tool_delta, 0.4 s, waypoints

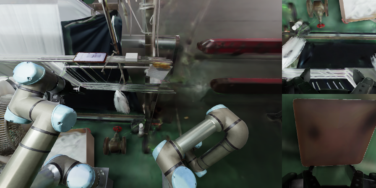R 399 1326 367, -1 100 7, -23 -7 97, 65. L -365 543 462, 0 88 48, -100 -3 4, 88. Camera 1341, -2 77 63, 100 2 0

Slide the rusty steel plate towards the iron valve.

R528491499500501515501
